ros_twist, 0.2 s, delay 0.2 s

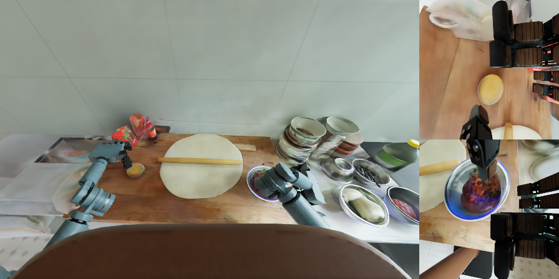R 373 -370 109, 31 57 -76, 34 68 65, 61, tips -74 -67 113, -86 -137 118, -65 -154 116, -14 -82 62, 5 -92 53. L 501 428 123, -11 2 -99, 87 49 -9, 110, tips -77 58 117, -102 181 108, -78 194 104, -12 82 61, 8 91 52. Base. Camera 60 2 717, 71 -1 -71, 0 -100 0

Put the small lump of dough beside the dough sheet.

right_twist: {linear: {x: 0.000, y: 0.002, z: 0.054}, angular: {x: -0.01, y: 0.00, z: 0.01}}
right_gripper: {position: 0.076}
right_thumb: {thumb_x: -0.001, thumb_y: 0.007, thumb_z: 0.005}
right_index: {index_x: -0.010, index_y: -0.019, index_z: 0.001}
right_middle: {middle_x: -0.009, middle_y: -0.019, middle_z: -0.001}
right_ring: {ring_x: 0.000, ring_y: 0.000, ring_z: 0.000}
right_little: {little_x: 0.000, little_y: 0.000, little_z: 0.000}
left_twist: {linear: {x: 0.000, y: 0.000, z: 0.000}, angular: {x: 0.00, y: 0.00, z: 0.00}}
left_gripper: {position: 0.112}
left_thumb: {thumb_x: 0.000, thumb_y: 0.000, thumb_z: 0.000}
left_index: {index_x: 0.000, index_y: 0.000, index_z: 0.000}
left_middle: {middle_x: 0.000, middle_y: 0.000, middle_z: 0.000}
left_ring: {ring_x: 0.000, ring_y: 0.000, ring_z: 0.000}
left_little: {little_x: 0.000, little_y: 0.000, little_z: 0.000}
cmd_vel: {linear: {x: 0.000, y: 0.000}, angular: {z: 0.00}}
